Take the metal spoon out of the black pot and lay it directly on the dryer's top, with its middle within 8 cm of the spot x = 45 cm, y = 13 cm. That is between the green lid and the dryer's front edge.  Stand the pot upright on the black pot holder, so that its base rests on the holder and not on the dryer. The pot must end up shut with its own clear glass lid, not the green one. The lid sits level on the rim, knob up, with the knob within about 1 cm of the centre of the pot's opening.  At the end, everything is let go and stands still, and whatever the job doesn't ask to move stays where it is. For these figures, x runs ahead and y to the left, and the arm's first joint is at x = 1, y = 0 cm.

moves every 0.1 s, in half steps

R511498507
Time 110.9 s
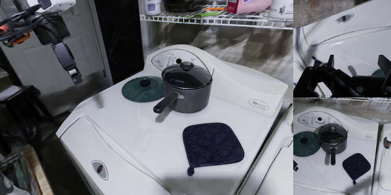C534 R450556348527595481460529587088e354475272

R525496513503498501500
R559492534506496501500
R594484552508496505500
R631478569509494506500
R655476582511492510500
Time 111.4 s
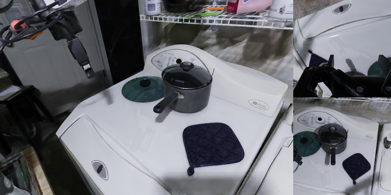C534 R460554355527595487458524588088e361470278

R670478589509490511500
R675480593509490511500
R677480597509490511500
R676480599511490510500
R676478599511488510500
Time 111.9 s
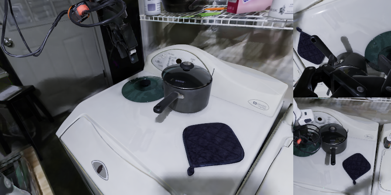C534 R488550370522597495453515587088e385463294

R676478599513488509500
R674478600513488509500
R673476602514490510500
R662478596514490510500
R652478591512490511500
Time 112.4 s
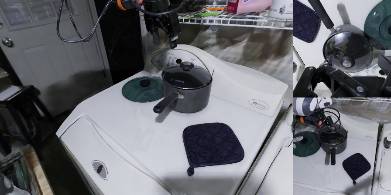C534 R517547385520598504448507585088e410466308

R625482575509492511500
R601482562508492509500
R571484545505494508500
R549484533504494507500
R534484524503494508500
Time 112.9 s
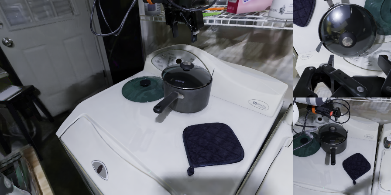C534 R532546394517598508446502584088e425473316

R528484518502496506500
R519486512502496506500
R513488509502496506500
R505492504502496506500
R504492502
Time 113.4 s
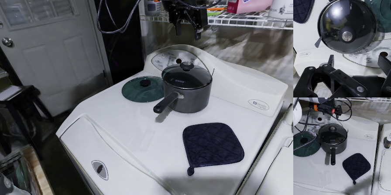C534 R535545396516598509445501584088e429476317

R503492501
R502492499
R502492499
R502494499
hold
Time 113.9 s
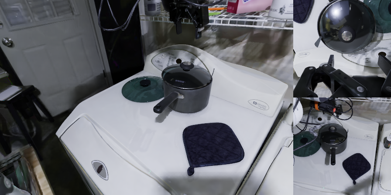C534 R535544396514599510444500583088e430476318

hold
hold
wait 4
R497512495
R494524490
R486554478
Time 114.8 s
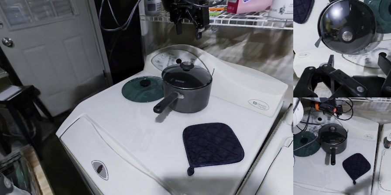C534 R535544396513599510444500583088e430476318

R482582468
R485602469
R487608472
R491594482503500493500
R495578492503500493500
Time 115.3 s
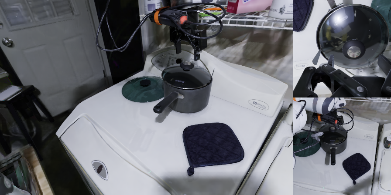C534 R534562392512599508444500583088e431477317

R496558498503500493500
R500546500503500493500
R503532501503500493500
R503524501
R502514499
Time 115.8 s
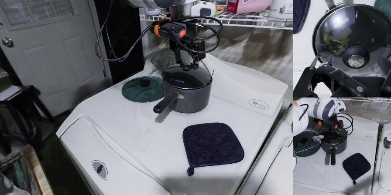C534 R534570392512599509444499583088e432477318

R502508499
R502506499
R500506500
R499506498
R498504497
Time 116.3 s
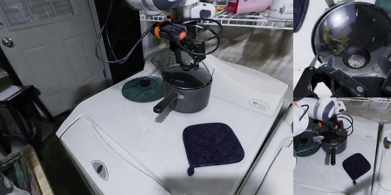C534 R535571393513599510444499583088e432477318

R497502495
R496496493
R496494493
R497492495
R496494498
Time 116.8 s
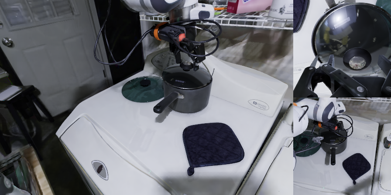C534 R535571392515598510444500583088e431477317

R497496499
hold
hold
hold
hold
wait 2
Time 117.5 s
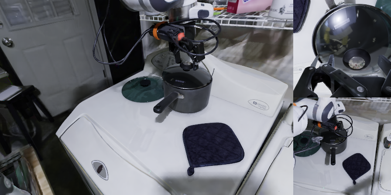C534 R534570392515598510444500583088e430476317

hold
hold
hold
R503502501498500501460
R501502502498500501460
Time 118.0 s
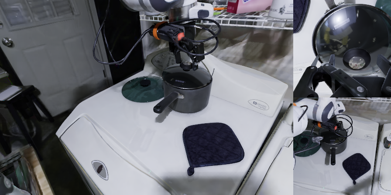C534 R534570392515598510444500583080e430476317

R501502502499500503460
R501502502499500503460
R501502502499500503460
R501502502499500503460
R499486503499500503460
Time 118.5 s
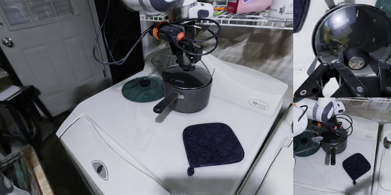C534 R534570392515598510444500583055e430476317

R496472505499500503460
R494426506501500502460
R494380509
R495332510
R494298509
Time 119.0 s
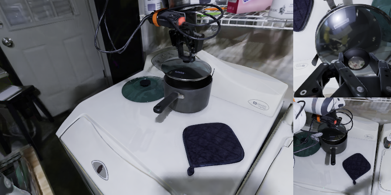C534 R534558392513599508444501583055e428475316

R449330483
R405376458
R361438434
R331482415
R315504401
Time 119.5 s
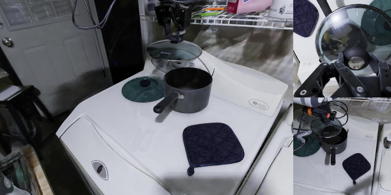C534 R519542385512599507444501583055e414468309

R312510396505500497490
R313512395507500493490
R316512396509500492490
R340542412511500491490
R364570427512498490490
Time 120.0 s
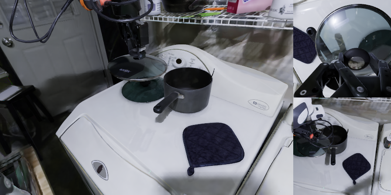C534 R489548368510599504445502583055e388463295

R409602453512498490490
R446624475512498490490
R476632492511498491490
R490634504512498493490
R498632508510498494490
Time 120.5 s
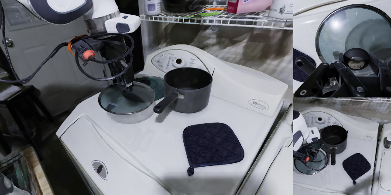C534 R479572362512599506445502583055e383463293

R503630512510498494490
R506616513508498495490
R509600514508500495490
R510572512507500493490
R514550510507500493490
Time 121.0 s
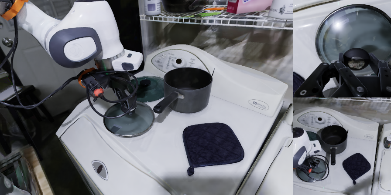C534 R478595362511599507444500583055e394463299

R514528508505500492490
R513512506505502492490
R512502504505502492490
R509502504505502492490
R509502504505500492490
